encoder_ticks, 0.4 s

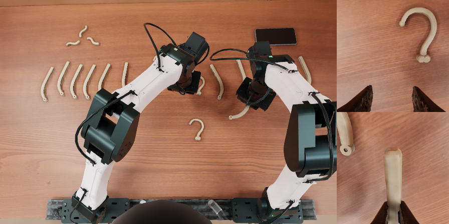R joints 5 109 71 -54 0 39, 326 -227 54, -4 0 -100, -57 -82 3, 11. L joints -36 127 102 -56 -1 -22, 381 -16 73, 13 -9 -99, -23 -97 6, 38. Camera 13 11 930, 31 3 -95, 0 -100 -3
2100,3289,2860,1428,2052,2490,11,1639,3488,3207,1412,2039,1800,38

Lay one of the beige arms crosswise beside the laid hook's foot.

2174,3132,2691,1475,2018,2816,0,1715,3562,3314,1407,2048,1942,39
